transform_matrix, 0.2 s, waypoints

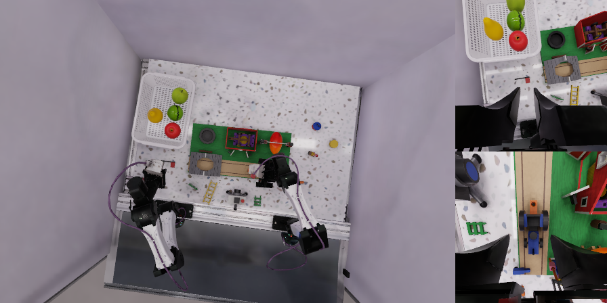R 241 -113 75, -4 59 -81, 100 2 -3, 78. L 206 337 237, 76 -10 -65, -13 -99 0, 27. Camera 274 52 1429, 4 1 -100, 13 -99 -1
right matrix: 0.000 0.999 -0.041 0.241 0.808 0.025 0.589 -0.113 0.589 -0.033 -0.807 0.075; gripper: 0.078
left matrix: 0.641 -0.127 0.757 0.206 -0.081 -0.992 -0.098 0.337 0.763 0.001 -0.646 0.237; gripper: 0.027

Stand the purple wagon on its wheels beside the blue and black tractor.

right matrix: -0.019 0.999 -0.028 0.245 0.785 0.032 0.619 -0.111 0.619 -0.011 -0.785 0.091
left matrix: 0.641 -0.128 0.757 0.206 -0.082 -0.992 -0.098 0.337 0.763 0.001 -0.646 0.238
